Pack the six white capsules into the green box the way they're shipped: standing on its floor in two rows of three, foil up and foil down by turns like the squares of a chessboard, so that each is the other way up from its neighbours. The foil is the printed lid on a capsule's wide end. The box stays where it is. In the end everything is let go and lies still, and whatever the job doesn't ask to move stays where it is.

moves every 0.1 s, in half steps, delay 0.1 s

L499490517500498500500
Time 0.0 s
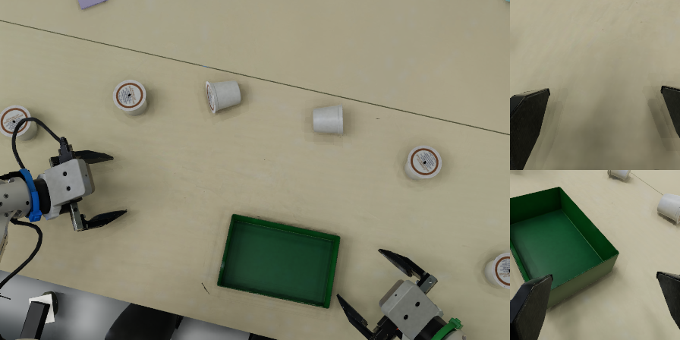C576 R536691260439545565569490572080e548670188 L449704294574561528528509405080e410669237

L499482534498496501500
L496474552496492501493
L495470556496490499493
L493470557493488498500
L493470557493486498500
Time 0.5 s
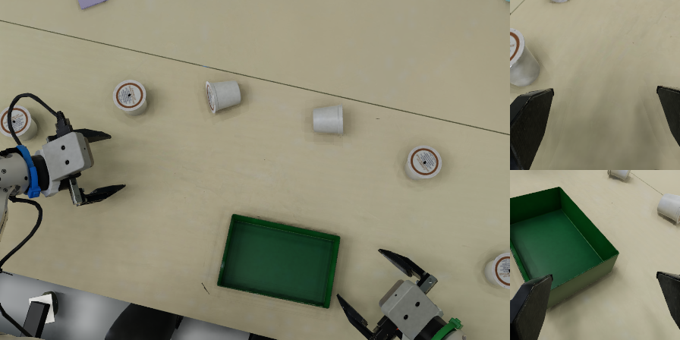C576 R536691260439545565569490572080e548670188 L449700303572561531533509406074e411668244

L494472552493486498500
L495476548494486500500
L495478542494488500500
L494480540494488500500
L495482535494488500500
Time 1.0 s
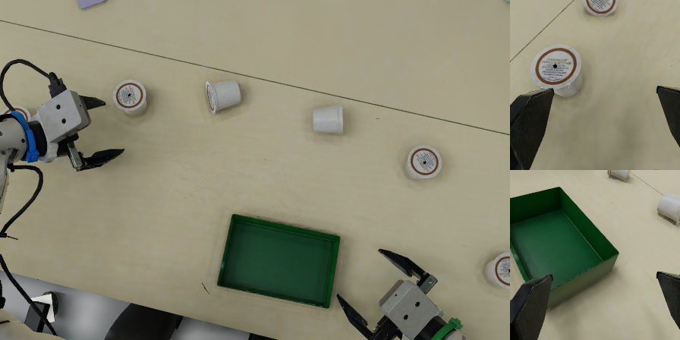C576 R536691260439545565569490572080e548670188 L448694315570562536542505409074e414665253

L494484532496486501500
L494484527496486501500
L495484529497486503500
L495486529499488503500
L495490525499488503500
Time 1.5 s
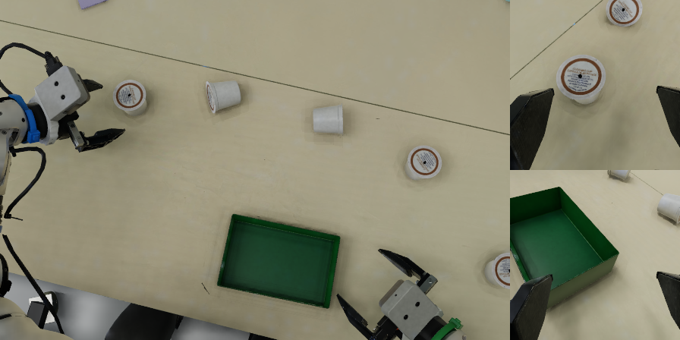C576 R536691260439545565569490572080e548670188 L448691321567563539550501413074e416663258

L495492516499490503500
L499494515498490501500
L502494518498490501500
L504494520500488500500
L503500516498488501500
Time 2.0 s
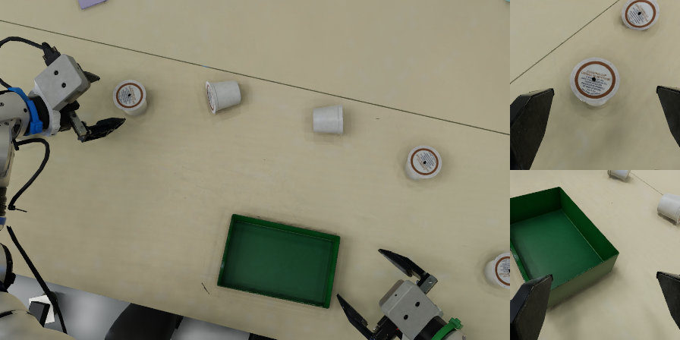C576 R536691260439545565569490572080e548670188 L448691324563565543557499418074e417663260

L504500513498490501500
L506498513501492502500
L503498509
L503494508
L502492506
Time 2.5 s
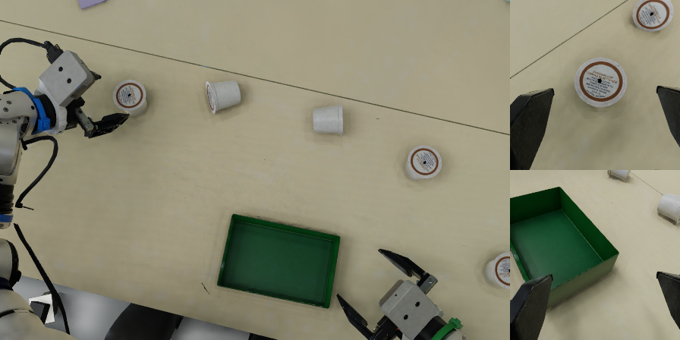C576 R536691260439546565569490572080e548670188 L448692325560566545561498421074e418663261

L502492506
L504490505
L504492505
L502492506
L501496504
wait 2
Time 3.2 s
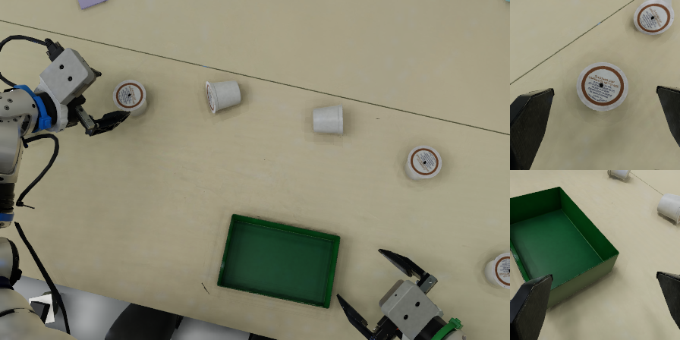C576 R536691260439546565569490572080e548670188 L449691326560565546561499421074e419663261

hold
R492494507502500499500 L506512504
R485490513506498498500 L511522507
R478484518509496497500 L517534513
R477482518509496497500 L518538515
R473482520511496496500 L516538516
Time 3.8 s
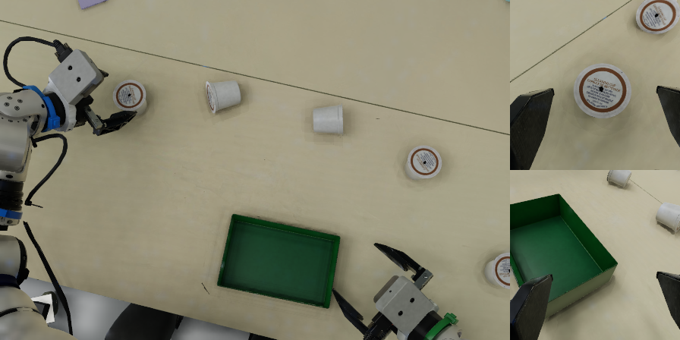C576 R534689262439544566568487572080e548670189 L451695327560565546561499421074e421665262

R471482520515496495500 L513534513
R471480522517494494482 L509524508
R471480522516494492482 L508518504
R471478522516494492490 L505510503
R469480521517494494500 L505504503
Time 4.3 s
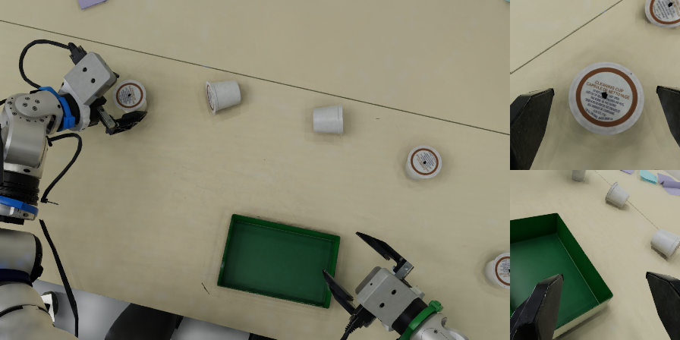C576 R528685267439539569565476572063e548672192 L453701329560566546561499421074e424667264

R471480522517494494500 L504502501500502500468
R471480522517494494500 L504500501500502500468
R471478520517494494500 L504500501500502500481
R469480521517494494500 L506500500499502498491
R471480520517494494500 L504500499499502498491
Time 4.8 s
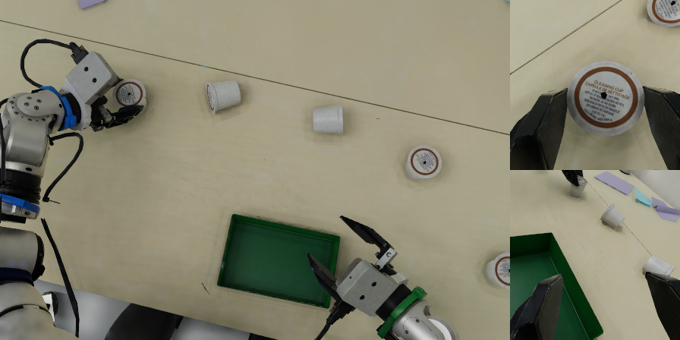C576 R523681272438533571562465571063e547674195 L453702330560566546561500421051e424666264

R472482518516494492500 L502500499500502500491
R474482517516494492500 L501482496499500498490
R476482516517494494500 L498464494499500496490
R477484514517494494500 L510452486492502484490
R479486513517494494500 L521450480485502473490
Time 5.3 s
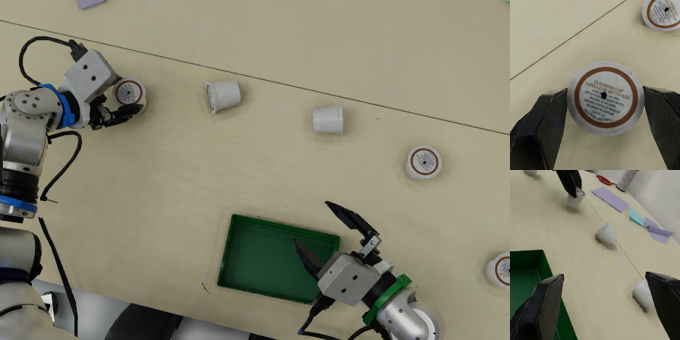C576 R518677276436527572557454568063e547676199 L453699329561566545560498420051e424666264

R479486513517494494500 L538462475479502463490
R482486514519494494500 L548472474479502461490
R483490512517494494500 L556484471477502457490
R485490511517494494500 L560490470477504457490
R485490511517494494500 L557490469475504458490
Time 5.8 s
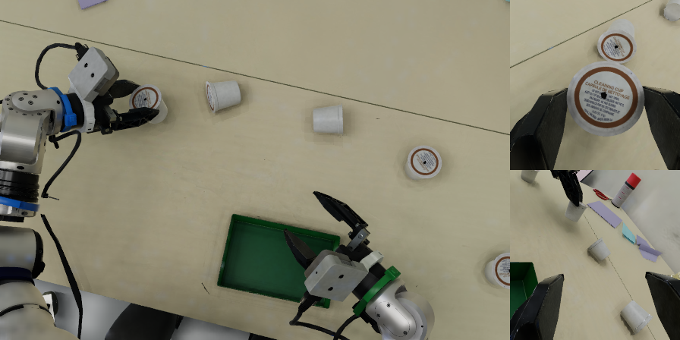C576 R514675279434521573552443563063e546678202 L464693323579552533554469422051e425667264

R487490511517494494500 L551490469476504459490
R486490509517494494500 L550488467474504460490
R486490509517494494500 L550486467474506458490
R486490509519494494500 L550482467474506458490
R488492508519494494500 L549480465474506458490
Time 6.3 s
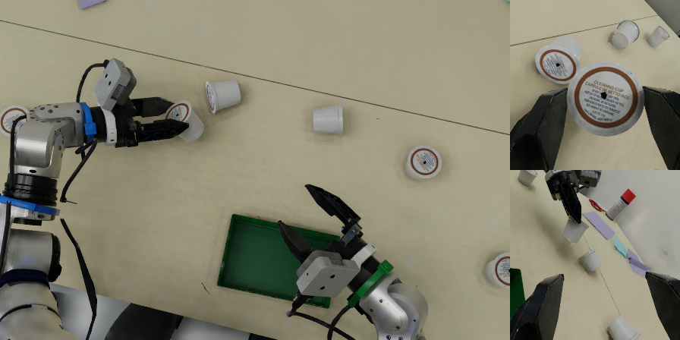C576 R512673281433514572548433557063e545679204 L476691316592532522537441428051e430671264

R489492506517494494500 L549474465475508458490
R489492506517494494500 L547470463476508459490
R487490506517494494500 L545466464476508459490
R487492506519494494500 L542464463474510460490
R489492506519494494500 L536462467476510459490
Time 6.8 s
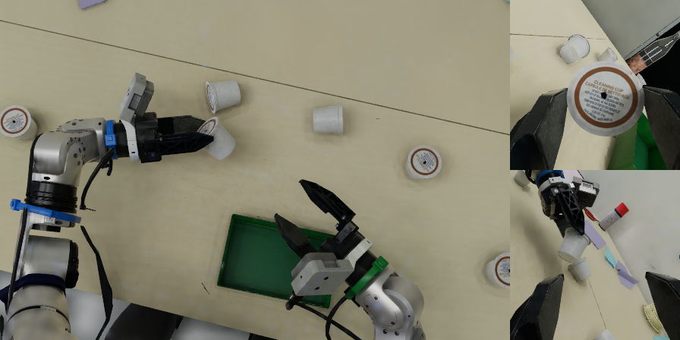C576 R511672282431509572543425550063e544680206 L487685309599507513514422440051e434675262

R491494503517494494500 L533460466475510458490
R491492503517492494500 L526460470475510458490
R489492504517492494500 L524462471475510458490
R491492503515494495500 L519462475479510463490
R492494503511496496500 L515462476482508466490
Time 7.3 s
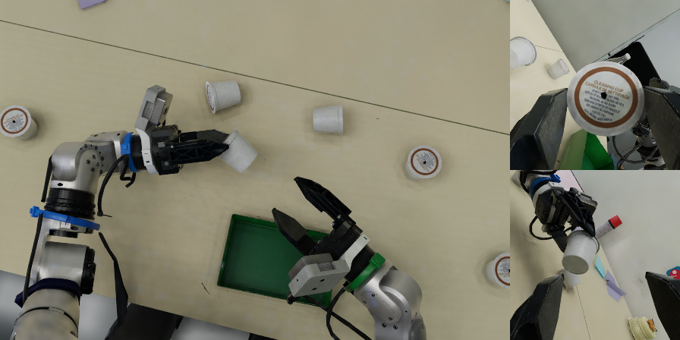C576 R509671283428504570537417542063e544681208 L493677303598480507486413453051e439678261

R492494503508496499500 L511466477485508473490
R492494503506496500500 L507474483489506480490
R494496500506498500500 L506478485493504485490
R494496500 L504482488494504489490
R494496500 L506480485494504489490
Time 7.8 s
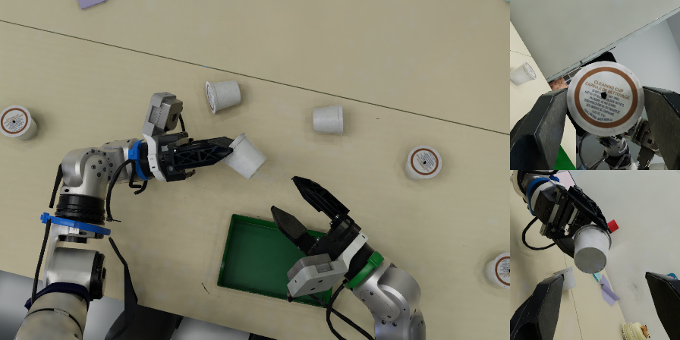C576 R509671284428502569536415540063e543681209 L495673300595469506474412460051e441680259

R494496502504498499500 L504482488495504491490
R494494502 L504480488494504489490
R496496501504498499500 L504482488495502491490
L503486489497502492490
L501492491498502494490
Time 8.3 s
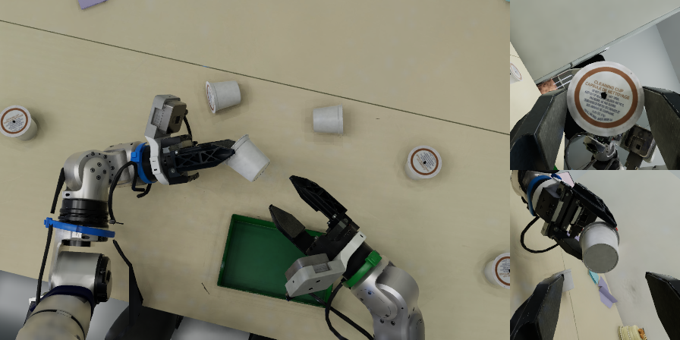C576 R508670284427501569535414538063e543681210 L496669298593464506469413463051e443681258

L501496496
L501498496
L501498496
L501498496
L501498496
L501500496
hold
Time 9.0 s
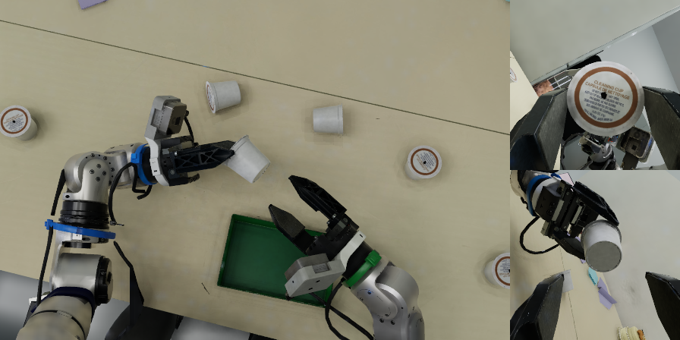C576 R508670284427501568535414538063e543681210 L496669298593463506467413464051e443681258

hold
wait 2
R489500510
R479500520501498502500 L500500500
R470502531
R466506537500498500500
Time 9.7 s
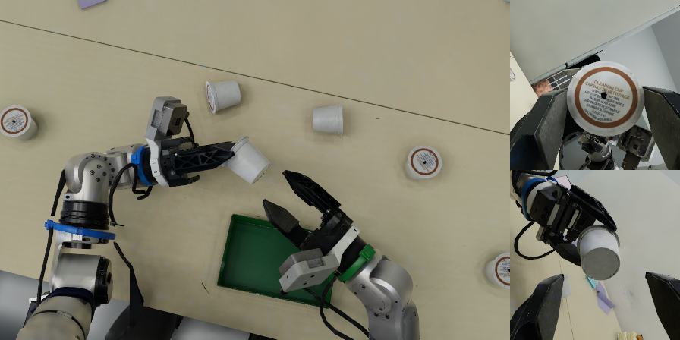C576 R505669287426499567535414537063e542682213 L496669298593463505467413464051e443681258

R467506534
R471508528
R479508520
R485506513
R492504509
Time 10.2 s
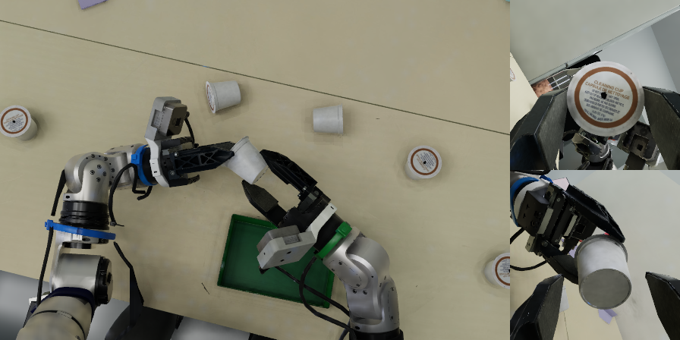C576 R499670292426499567535414537063e539683219 L496669298593462505467413464051e443681258

R496502506
R499500503500500500468
R498500501500500500468
R500498500500500500482
R498500501500498500492
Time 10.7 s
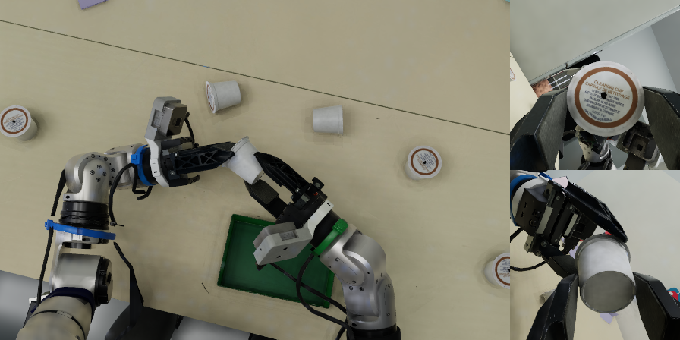C576 R499670293426499567535414537040e538683220 L496669298593463505467413464051e443681258

R498500501500498500492
R498500501500500500492
hold
hold
hold
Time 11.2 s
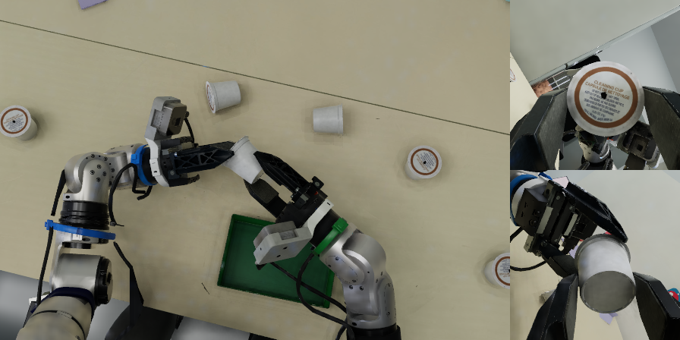C576 R499670293426499567535414537040e538683220 L496669298592462506467413464051e443681258

hold
L500500500500500500516
L500500500500500500516
L501500502500500500511
hold
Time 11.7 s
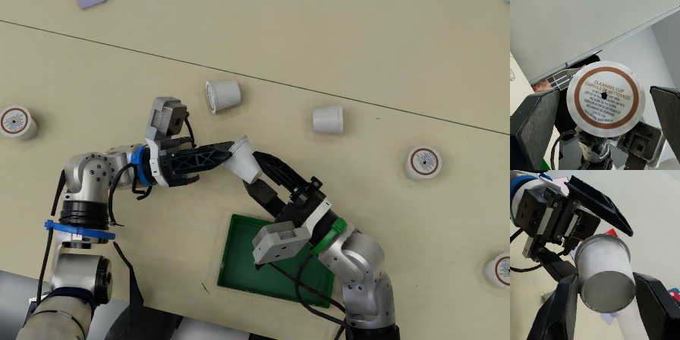C576 R498670293426499567535414538040e538683220 L496669298593462505467413464065e443681258

hold
hold
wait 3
R518502484497498497490 L477510499
R532504470496498493490 L455518498503500501500
R538506462489496485490 L449528506511502513500
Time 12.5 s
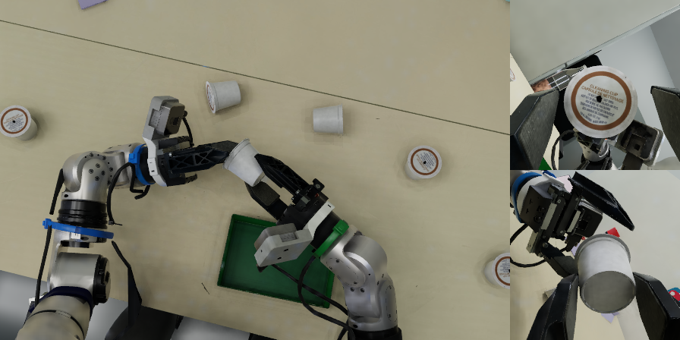C576 R501672291426503567532414539040e540682218 L492670298593463505467413463066e441680259

R532502464487494479490 L459532511519504525500
R528506470482494472490 L473534521524504534500
R525510473480494471490 L481530525526504535500
R523514474478494471490 L487530532529504537500
R523514475478494471490 L489532531529504537500
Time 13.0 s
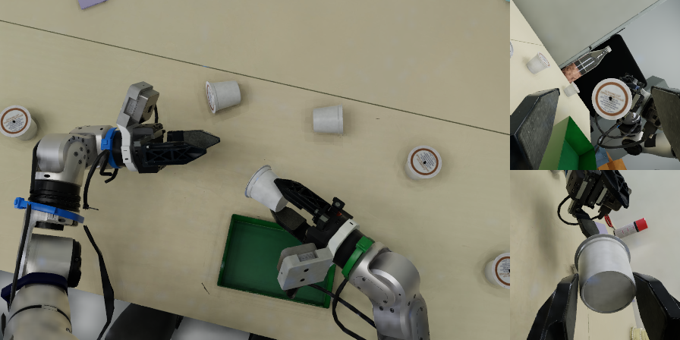C576 R507674283426528561510415552040e548677214 L486675303599485496485416448066e434673264

R523514475478496471490 L490532533527504537507
R523514475478496471490 L490532533527504537507e498454532
R523516475480496471490 L489530535530504539500e502452531
R523516475479496469490 L490530535529504537500
R523516475477496470490 L493528536528504535500
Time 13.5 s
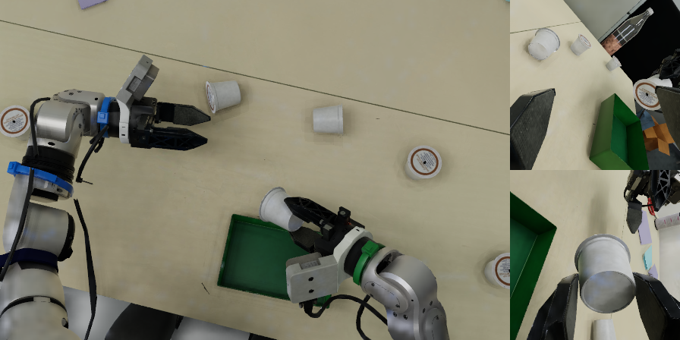C576 R512678278433554551487424564040e553670214 L485680310599514492504429430072e435663272

R523518475477494470490 L487530536530502539500
R522520476475494470490 L485532537528502539500
R522520476475496468490 L487530536530504539500
R520518479475496468490 L485530539530502541500
R519518481477496468490 L486530534530504539500
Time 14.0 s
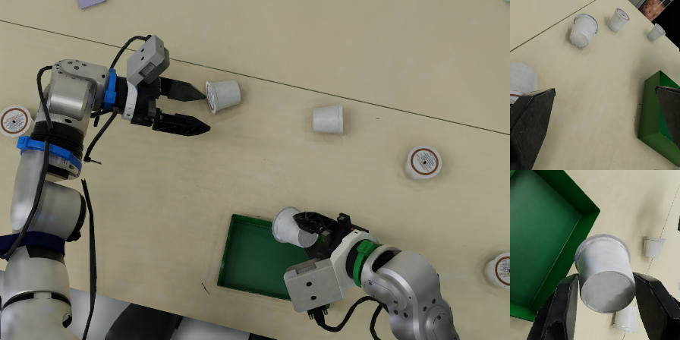C576 R515681273445575538468439573040e557664217 L483685317592540494517447417072e440656276

R520518483477498468490e516452522 L488526533530504539500
R520520485476498466490e514448525 L490524533530504539500
R518520486474498466490 L490522528530504541500
R511522484474496471490 L494520525532504540500
R512516492483502480490 L499510515523504524500
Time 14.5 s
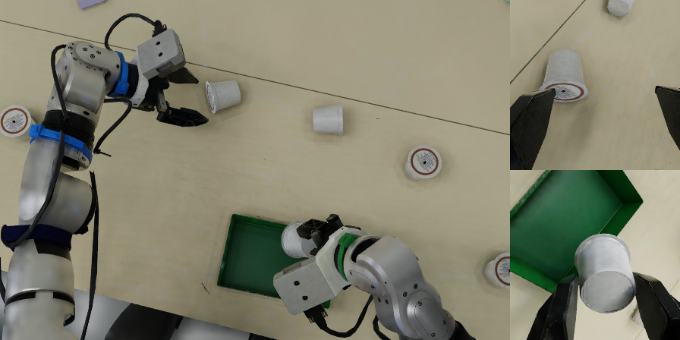C576 R518684269466592520448464578040e559655224 L481691323574567503525476406072e443653278

R515514495484502478490e500468525 L496510514521502525500
R514510498483500474490e498462532 L494510515524502528500
R511510496485502480490 L494508513518500523500
R508516493481502481490 L496508512521500525500
R511512496481502475490 L496510514525500530500
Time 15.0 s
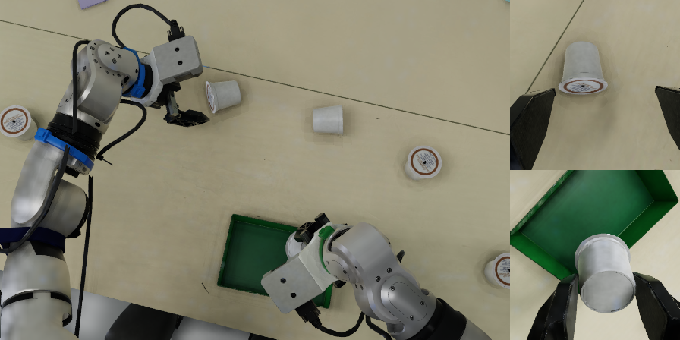C576 R519686267481598509441481579040e557649231 L481693325562578511525494403072e441654277

R513510502482500470490e485462543 L497510511530504534500
R517514501481502468490 L496512514531502536500
R514514498485504480490 L494506513520500523500
R509510497489506491490 L495502510512498511500e496494501
R509502501496508499490 L496498508
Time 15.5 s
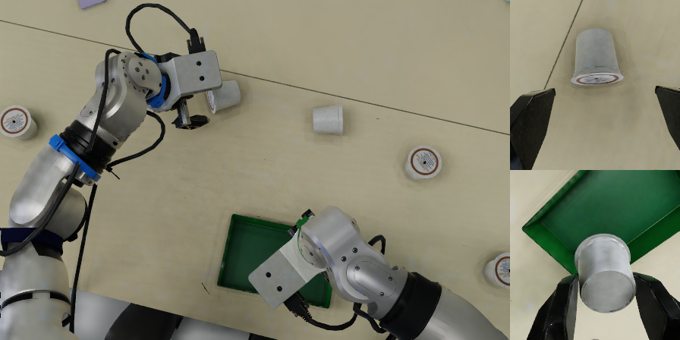C576 R520688267499600500437500577040e555645237 L480696327545586523521515403072e440655277

R504496507500506500490 L501494504
R504496507 L504490505
R504496507 L501488508
R504496505 L500490506
R502496506 L499494504
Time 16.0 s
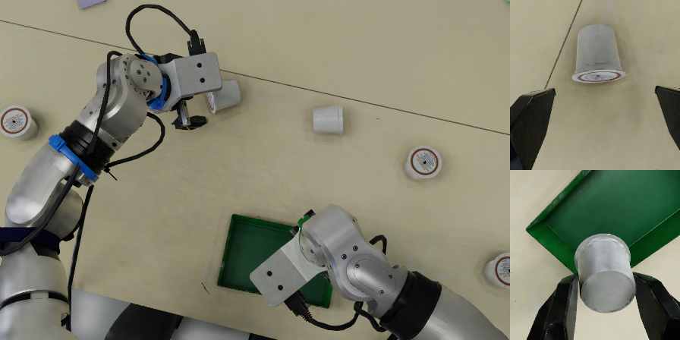C576 R520688267499600499438500578040e555645237 L480696327545586524521516404072e440654277

R501498504 L499496503
hold
hold
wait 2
R502512499 L505514503
R504524501 L511526507
